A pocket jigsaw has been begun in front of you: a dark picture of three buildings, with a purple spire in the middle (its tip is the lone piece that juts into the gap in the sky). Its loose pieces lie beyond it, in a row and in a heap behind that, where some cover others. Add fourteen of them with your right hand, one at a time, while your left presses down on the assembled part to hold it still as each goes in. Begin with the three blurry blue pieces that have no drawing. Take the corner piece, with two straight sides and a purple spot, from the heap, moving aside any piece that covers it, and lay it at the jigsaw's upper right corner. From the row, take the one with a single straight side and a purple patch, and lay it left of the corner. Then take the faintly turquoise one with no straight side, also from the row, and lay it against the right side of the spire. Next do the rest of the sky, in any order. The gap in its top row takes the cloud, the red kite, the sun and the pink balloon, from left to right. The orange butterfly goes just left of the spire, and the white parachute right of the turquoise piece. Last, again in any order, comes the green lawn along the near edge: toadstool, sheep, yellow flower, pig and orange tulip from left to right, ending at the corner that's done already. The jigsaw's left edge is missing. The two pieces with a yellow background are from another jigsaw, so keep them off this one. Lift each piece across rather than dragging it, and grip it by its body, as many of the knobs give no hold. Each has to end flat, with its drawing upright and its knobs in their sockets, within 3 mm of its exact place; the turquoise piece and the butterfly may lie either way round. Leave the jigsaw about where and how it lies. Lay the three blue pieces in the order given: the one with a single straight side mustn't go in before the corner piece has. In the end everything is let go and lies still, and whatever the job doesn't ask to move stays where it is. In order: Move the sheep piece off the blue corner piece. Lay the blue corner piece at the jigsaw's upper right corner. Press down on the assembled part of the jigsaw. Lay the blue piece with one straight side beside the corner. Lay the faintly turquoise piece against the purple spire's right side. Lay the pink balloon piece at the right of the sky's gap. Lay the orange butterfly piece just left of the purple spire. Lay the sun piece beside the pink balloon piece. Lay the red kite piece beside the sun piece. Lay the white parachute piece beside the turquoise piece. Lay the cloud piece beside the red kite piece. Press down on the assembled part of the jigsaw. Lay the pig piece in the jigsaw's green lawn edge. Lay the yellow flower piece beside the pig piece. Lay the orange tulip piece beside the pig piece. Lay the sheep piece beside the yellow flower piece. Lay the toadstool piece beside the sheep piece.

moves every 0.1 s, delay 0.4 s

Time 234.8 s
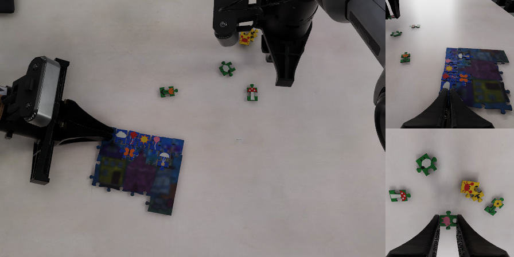C571 R536705344500600497506503600017 L483707314590544491491499400002

R468489476505502501500 L499502500
R467489475505501501500
R467489475505501501500
R468489475505501501500
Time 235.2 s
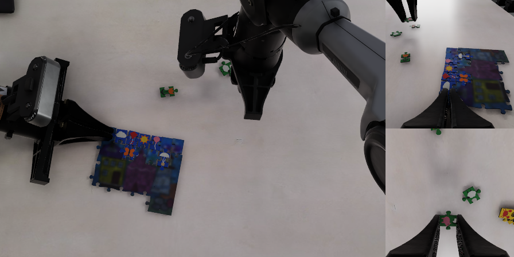C571 R527704331502600495508505600017 L483707314590544491491499400002

R468490475504501501500
R468490475504501501500
R468490475505501502500
R468489475505501502500
